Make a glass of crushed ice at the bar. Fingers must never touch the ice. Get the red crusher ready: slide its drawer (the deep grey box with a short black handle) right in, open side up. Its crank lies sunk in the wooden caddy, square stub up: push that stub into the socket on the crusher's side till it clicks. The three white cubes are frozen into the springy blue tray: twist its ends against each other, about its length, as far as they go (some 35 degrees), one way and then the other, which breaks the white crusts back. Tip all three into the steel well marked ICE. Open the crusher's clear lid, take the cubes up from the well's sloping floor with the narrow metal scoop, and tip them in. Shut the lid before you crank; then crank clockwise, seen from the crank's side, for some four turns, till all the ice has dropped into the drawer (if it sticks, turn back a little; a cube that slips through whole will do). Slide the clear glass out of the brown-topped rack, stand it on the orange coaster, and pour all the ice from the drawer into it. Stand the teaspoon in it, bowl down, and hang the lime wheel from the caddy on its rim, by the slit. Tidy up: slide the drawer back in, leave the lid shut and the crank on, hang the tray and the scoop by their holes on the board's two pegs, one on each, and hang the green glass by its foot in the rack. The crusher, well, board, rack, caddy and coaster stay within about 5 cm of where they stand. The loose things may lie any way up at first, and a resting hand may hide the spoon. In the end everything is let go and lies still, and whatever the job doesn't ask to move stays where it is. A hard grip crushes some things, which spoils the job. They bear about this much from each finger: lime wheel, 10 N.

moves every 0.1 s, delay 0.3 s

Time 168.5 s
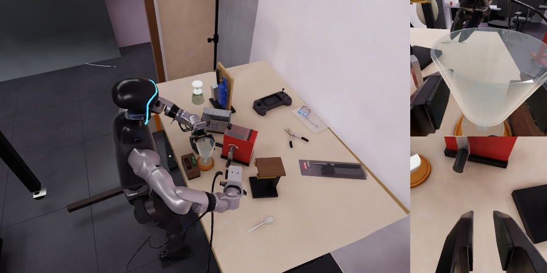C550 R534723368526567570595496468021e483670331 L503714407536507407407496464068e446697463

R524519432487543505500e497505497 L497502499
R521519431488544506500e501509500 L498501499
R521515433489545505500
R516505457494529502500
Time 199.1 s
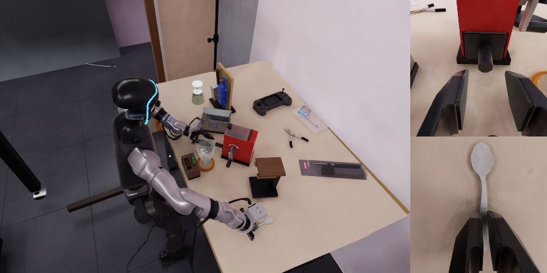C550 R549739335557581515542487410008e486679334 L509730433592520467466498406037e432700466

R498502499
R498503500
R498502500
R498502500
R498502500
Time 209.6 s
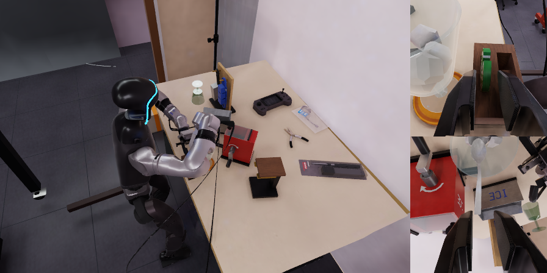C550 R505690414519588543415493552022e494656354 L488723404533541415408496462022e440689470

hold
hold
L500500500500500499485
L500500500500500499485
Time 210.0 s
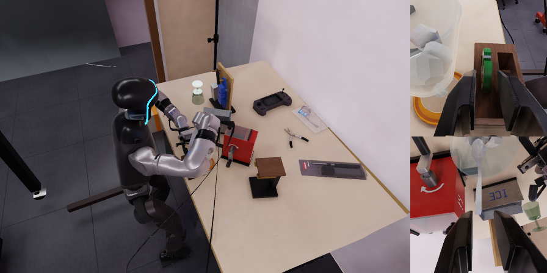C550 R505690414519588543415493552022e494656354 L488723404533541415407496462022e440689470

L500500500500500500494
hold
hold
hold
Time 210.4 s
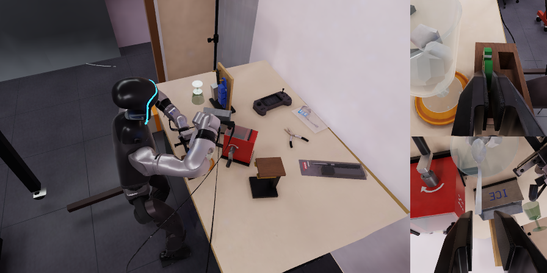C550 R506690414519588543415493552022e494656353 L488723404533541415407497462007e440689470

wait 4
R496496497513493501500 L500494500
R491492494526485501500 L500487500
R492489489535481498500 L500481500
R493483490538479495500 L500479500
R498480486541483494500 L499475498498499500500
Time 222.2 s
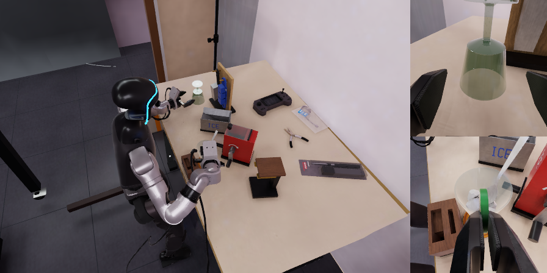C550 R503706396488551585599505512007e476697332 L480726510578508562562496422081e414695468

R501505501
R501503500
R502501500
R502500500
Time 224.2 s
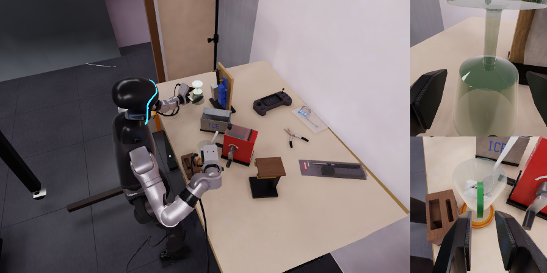C550 R505705390490552585599502510024e473695329 L492726519578508562562498421081e428700467

R501497496e499492495 L502501501
R500498498e499493496
L501501499499500499460
L501501499499500499460
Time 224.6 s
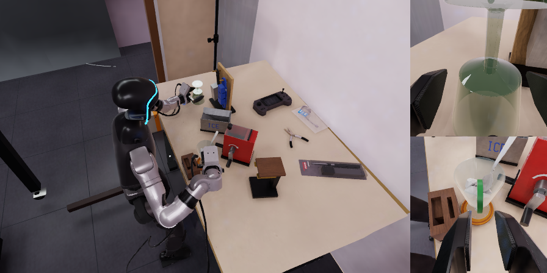C550 R505704388490552585599502511024e473694328 L492727520578508562562499422081e429700467

L501500499499500499460
L501500500499500499460
L501501499499500500460
L501501499500500500460
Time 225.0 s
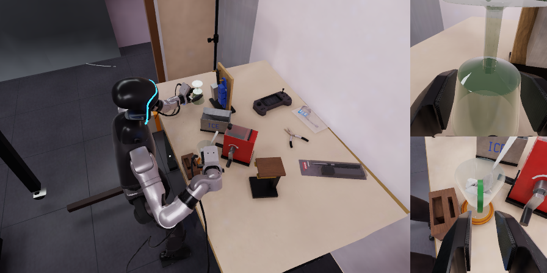C550 R505704388490551585599503511024e473693328 L492727520578508562562498422059e429700467

hold
hold
hold
hold
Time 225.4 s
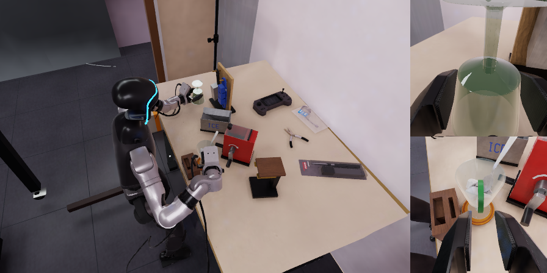C550 R505704388489551585599503511024e473693328 L492727520578508562562497422059e429700467

R498484511505499498500 L501489499
R495468523511499495500 L500478498
R491461535515497491510 L503466481499509497490
R489464540515496489510 L505458467498515493490
R491471545516497485506 L508455454498522490490
R493478548517498483500 L511452448499524487490
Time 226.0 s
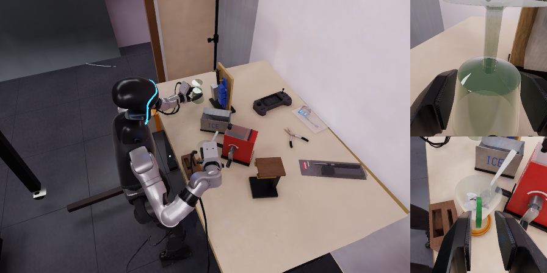C550 R503694397492540591599494512031e476695332 L492721516581510557558498418059e423694469

R495484551519501481500 L512451446501527485490
R499486553520504478500 L512452445502528485490
R496491554517505479500 L511455444504529485490
R493495555513506480500 L510458442505530485490
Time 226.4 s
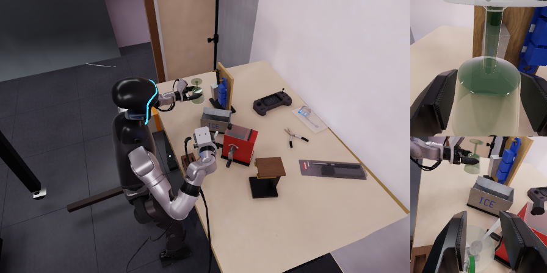C550 R502686414497519598596473509034e480701341 L495708499595502531531492405059e417687472

R493498536507504487500 L510462441507530485490
R495500517503501493500 L510464439509531485490
R499500504 L510469438510531484490
R498498503 L509475436511531484490e517521496
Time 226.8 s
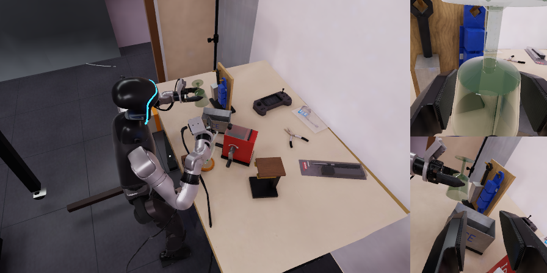C550 R500684429504504600590456498034e481706349 L498699482599489500499492400059e416686472

R498499502 L508483436512531484490e522526494
R497498502 L507487438513530484490
R498498502 L506492439513528483490
R498498501 L504500439513527484490
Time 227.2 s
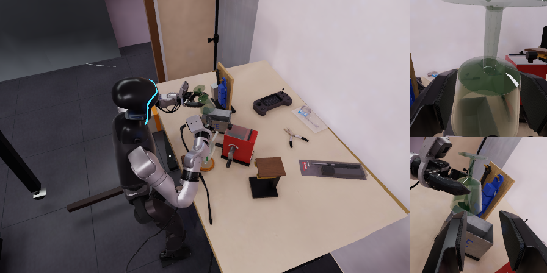C550 R500685429505504600589455498034e481707351 L503691458588473461461505408059e423691471

R499499501 L501503461509517490490
L499500485505507495490
L498498499502501498490
L499495500501501497490
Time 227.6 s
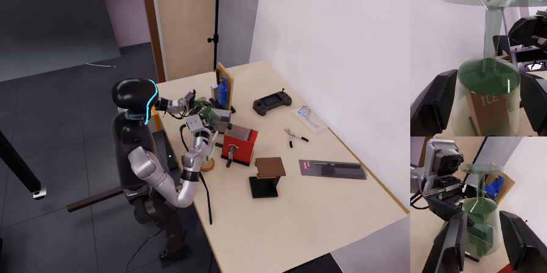C550 R500684430505504600589454498034e481707352 L505690437564467431436526428059e432698468

L499494501500500497490
L499493501500500497490
L499494500
L500495500
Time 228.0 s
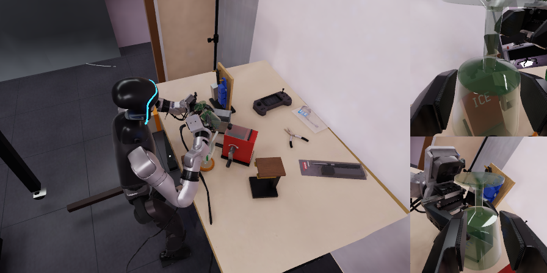C550 R500684430505504600589454498034e481707352 L505691437564468430435527429059e434699467

L500496501
L500498501
hold
hold
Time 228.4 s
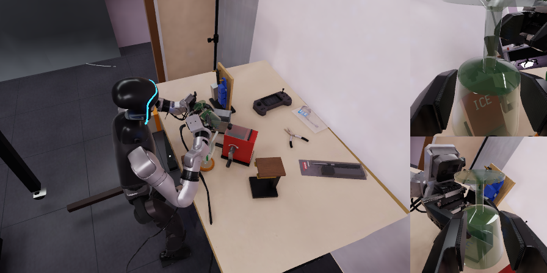C550 R500684430504504600589454498034e482707352 L505690437563467430435528429059e434699467

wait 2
R500500510496497499500
R499500518492495499500
R500502516492496500500
R501507513495498502500
R501506512
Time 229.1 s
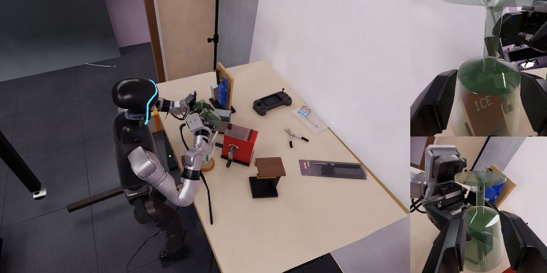C550 R500682433501506600587451502034e483705354 L505689437563467430435528429059e434699467

R501503512
R502502510
R502502509
R502501507
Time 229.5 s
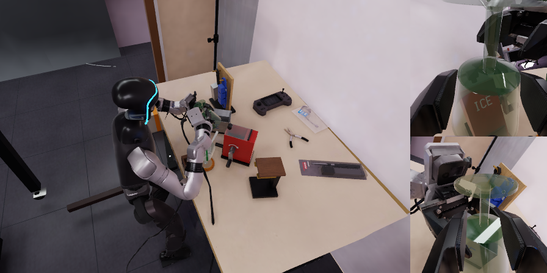C550 R499684438498511599588453507034e487703358 L505689437563467430435528429059e434699467

R501500507
R501500507
R502500507
R502499504
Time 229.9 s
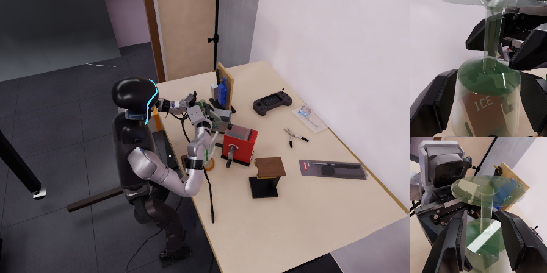C550 R499685441498511599588453507034e487703361 L505689437563467430435528429059e434699467

R502499502
R501498500500501499466
R501499500500501499466
R501499500500501499480
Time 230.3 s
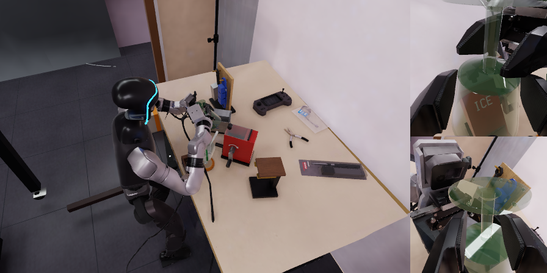C550 R500685442499511599588453507027e487703362 L505689437563467430435528429059e434699467

R500500500500500500491
R500500500500500500491
R500500500500500500491
hold
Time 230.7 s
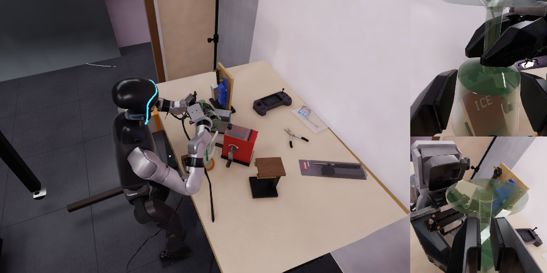C550 R500685442499511599588453506010e487703362 L505690437563467430435528429059e434699467

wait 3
L500499499500500500523
L500499499500500500523
L500500499500500500519
R500497500 L500503500
R500497499 L500503500
R500497499 L500503500
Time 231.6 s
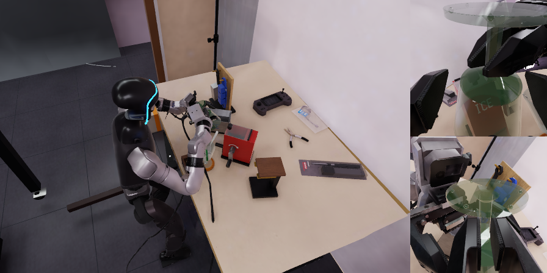C550 R500686442499512599588453507011e487703362 L505688437562466430436529429081e434699467

R500498500 L501503500
L492507510
L483511520
L477510527
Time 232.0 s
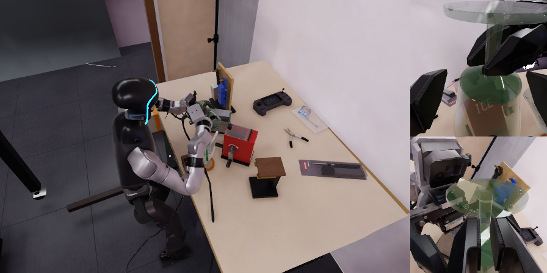C550 R500685442499511599588453506011e487703362 L504689438563466430436528429081e433699467

L477507529
R507477499512507501490 L478505532500498503500
R514453499524514501491 L478503535500497508500
R518445492530519500491 L478501537500496513500
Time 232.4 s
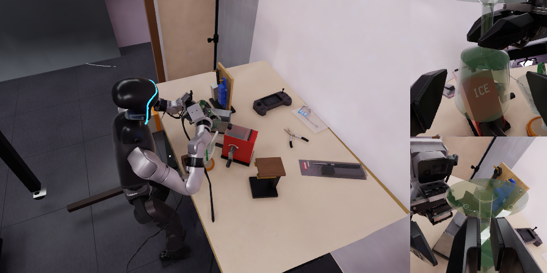C550 R500685442499511599588453506011e487703363 L498693445563468429435528429081e429698468

R521451485529521499491 L478499536499496515500
R520468472524522496490 L486498523499497510500
R518479463521523494491 L494497510498499504500
R517494452516524492490 L499498502
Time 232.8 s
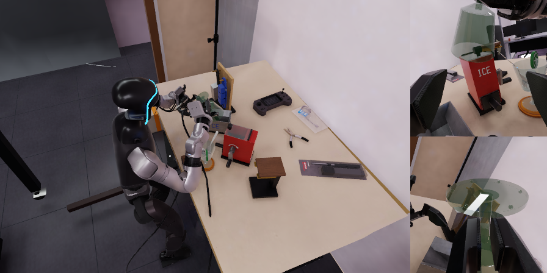C550 R505670441519481596587457475011e483707365 L490695458570479432435520426081e422694470

R515500446514525491491 L500499502
R513505442512525490490 L500499502
R511505441511524489490 L500499502
R512510444510523492490
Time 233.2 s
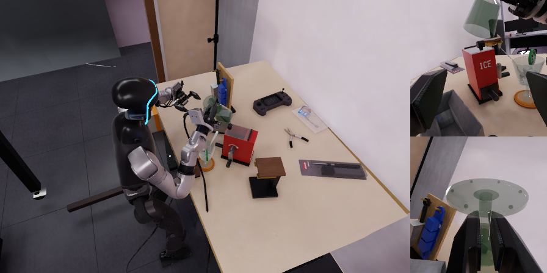C550 R513668425544460580572462442011e474713360 L488695460571480433435517426081e420690471

R514514448509522496491
R518524456507520504490
R520529462507518509490
R522536468506516516490
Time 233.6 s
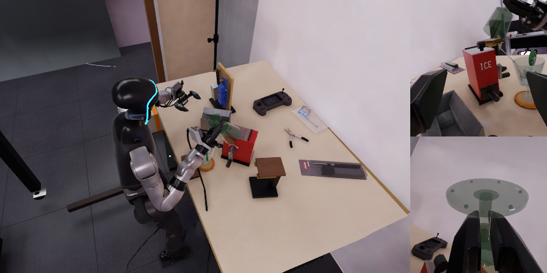C550 R519674402565447555545468417011e461717351 L488694460572480433435516426081e420690471

R524541472505515520490
R525545475505513523491
R526548476505513525491
R525549477506512526491
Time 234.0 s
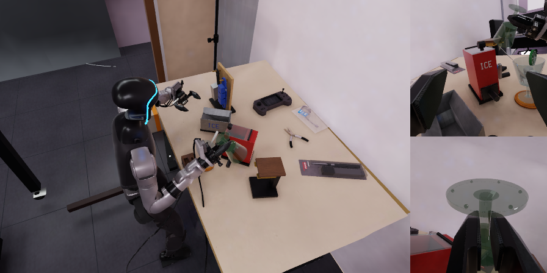C550 R527685389583457535530481406011e454719352 L488694460572480433435516426081e420690471

R525550477506512527491
R525549478506512526490
R525549478505512526490
R515534487503507518490
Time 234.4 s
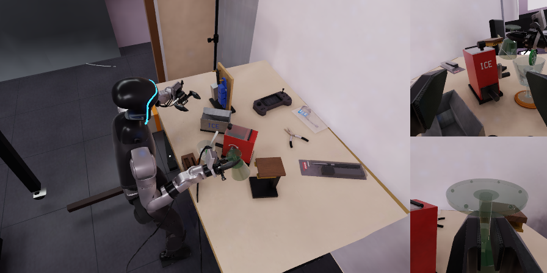C550 R535699381596479519518494402011e453720354 L488694460572480433435516426081e420690471

R505519497501502509491
R499506504500499503490
R499503507
R498501507
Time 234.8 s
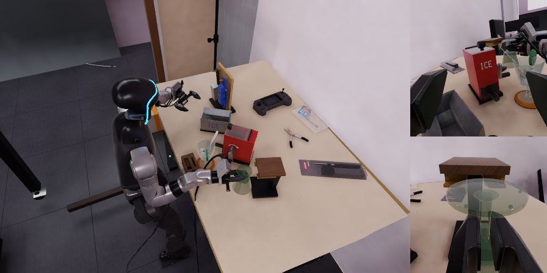C550 R541711374600500506506501400011e455720357 L488694460572480433435516426081e420690471

R498500508
R499500507
R499499505
R499499503
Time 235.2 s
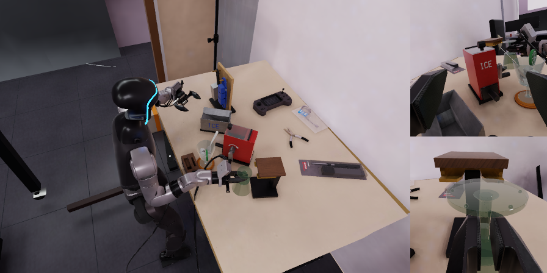C550 R541711374600501506506501400011e455720357 L488694460572480433435516426081e420690471

R500499502
hold
hold
hold
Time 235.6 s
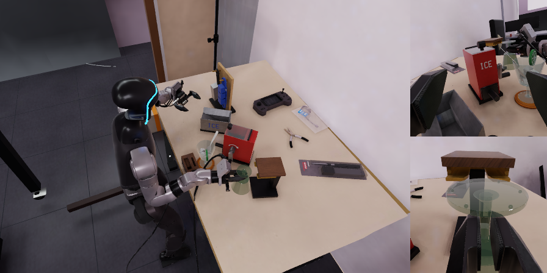C550 R540711375600501507507501400011e455720358 L488694460572480433435516426081e420690471

R500500500
R501500501
R501500503
R501501503
R502502502
R503501501
R503501500
R503501499
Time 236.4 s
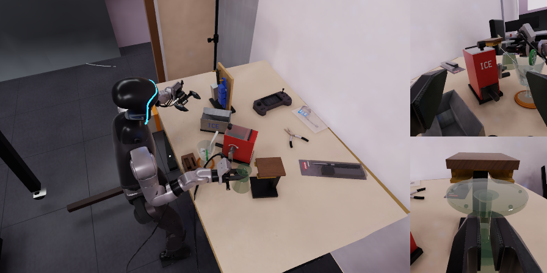C550 R541711376600501508508502400011e456720358 L488694460572480433435516426081e420690471

R505501499
R508500499
R506501498
R506501498
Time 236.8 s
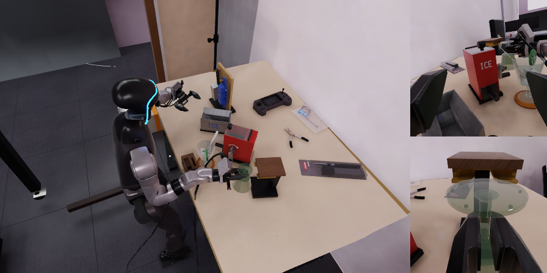C550 R542711377600501508508502400011e457720358 L488694460572480433435516426081e420690471

R507500498
R508499498
R508500498
R508501499
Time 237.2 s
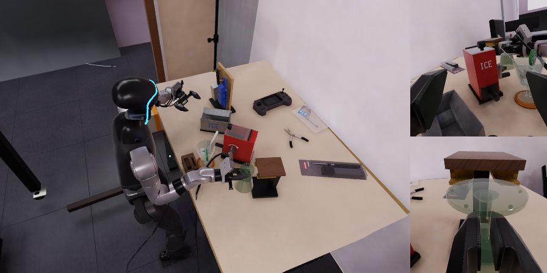C550 R544711377600501507507501400011e459719359 L488694460572480433435516426081e420690471

R507500499
R507500499
R508499499
R508499499
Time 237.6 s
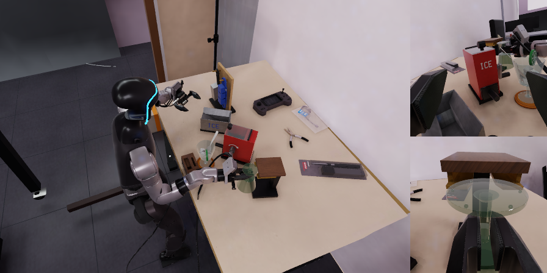C550 R547711377600502507507501400011e461719359 L488694460572480433435516426081e420690471

R508500498
R508500498
R508499499
R508499499
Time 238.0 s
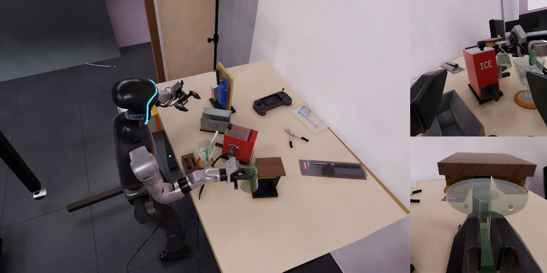C550 R549711377600502507507501400011e464718360 L488694460572480433435516426081e420690471

R508499499
R507499499
R508499499
R509498499
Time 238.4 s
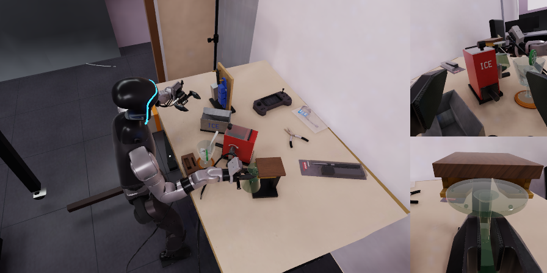C550 R552712377600502507507501400011e466718360 L488694460572480433435516426081e420690471

R508498498
R508499498
R508499499
R508498499
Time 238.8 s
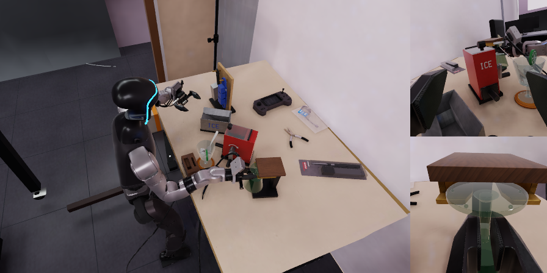C550 R554712378600502507507501400011e468717361 L488694460572480433435516426081e420690471

R508498499
R509498499
R508499499
R507499498
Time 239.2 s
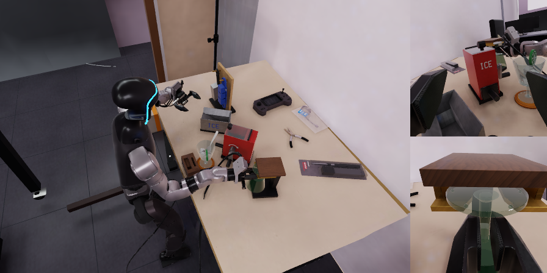C550 R557712378600502507507501400011e470716362 L488694460572480433435516426081e420690471

R507499498
R505499498
R503499499
R502499499
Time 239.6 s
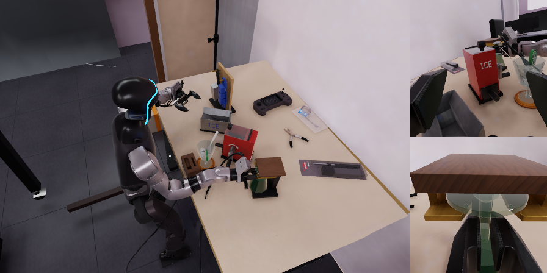C550 R559712378600502507507501400011e471716362 L488694460572480433435516426081e420690471

R502499498
R501499498
R501499498
hold
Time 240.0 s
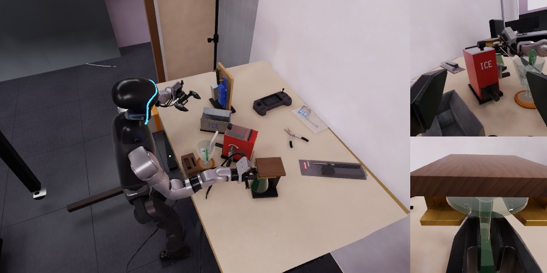C550 R559712378600501507507501400011e472715362 L488694460572480433435516426081e420690471

hold
hold
hold
hold
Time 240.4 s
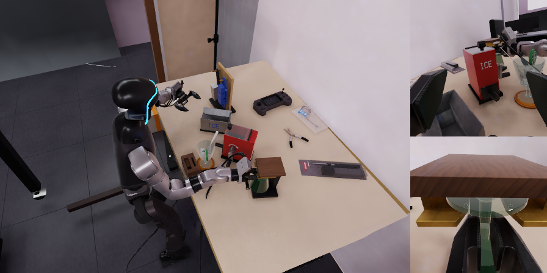C550 R559712377600501507507501400011e472715362 L488694460572480433435516426081e420690471

R500499501500501500525
R500500501500501500525
R500501500500500500519
R499503500
R499503500
R499503500
R500503500
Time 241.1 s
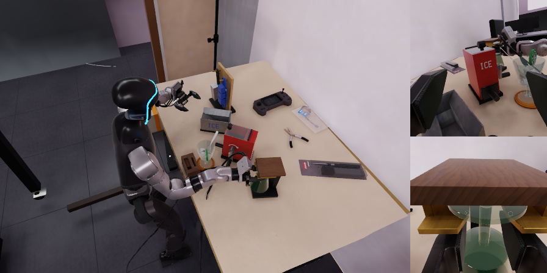C550 R560711378600501507507502400034e471716362 L488694460572480433435516426081e420690471

R486502499
R472502498
R466496499
R471491501
R476492502
R485494501
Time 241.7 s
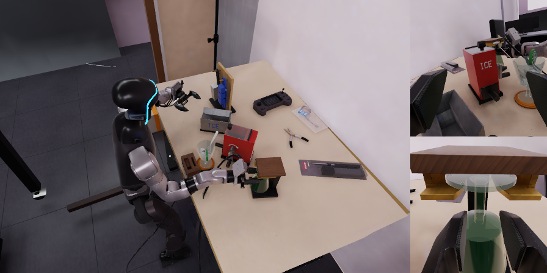C550 R552713376600503506506502400034e466717361 L488694460572480433435516426081e420690471

R488495501
R489497500
R488498499
R489498500
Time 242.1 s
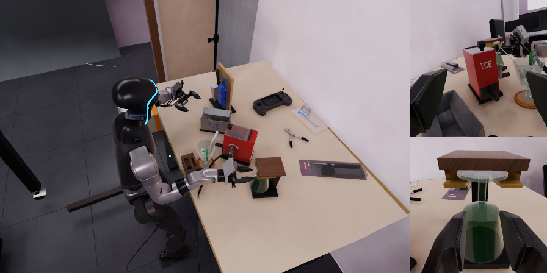C550 R545712377600502507507502400034e460719359 L488694460572480433435516426081e420690471

R490498500
R490499500
R491499499
R492499499
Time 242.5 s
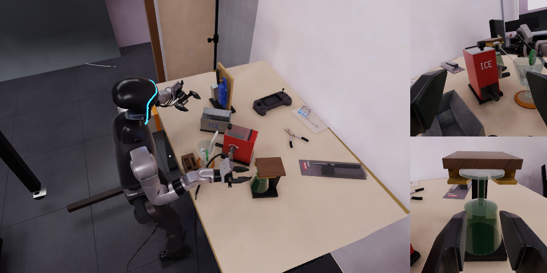C550 R542711376600501507507502400034e457720358 L488694460572480433435516426081e420690471

R495499500
R497499500
hold
hold
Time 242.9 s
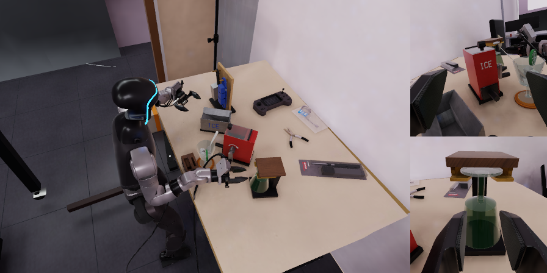C550 R540711376600501507507502400034e455720358 L488694460572480433435516426081e420690471

hold
hold
hold
hold
hold
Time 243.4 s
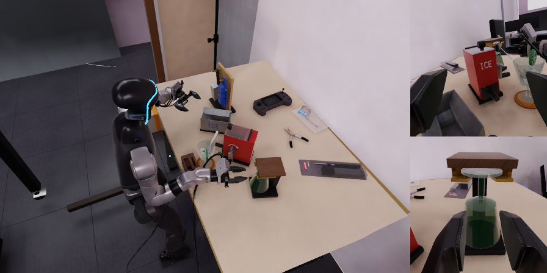C550 R539711376600501507507502400034e455720358 L488694460572480433435516426081e420690471

hold
hold
hold
hold
